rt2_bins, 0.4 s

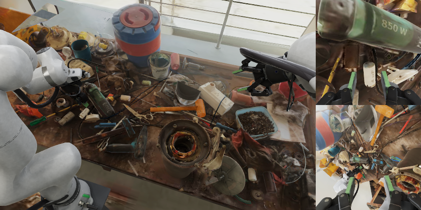R 469 -188 432, 20 63 -75, -64 -50 -58, 58. L 424 519 63, -4 -26 -96, -24 -94 26, 50. Camera -84 -62 975, 55 17 -81, 29 -96 0

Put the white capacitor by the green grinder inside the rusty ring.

0 128 128 128 128 128 128 92 128 128 128 128 128 128 115
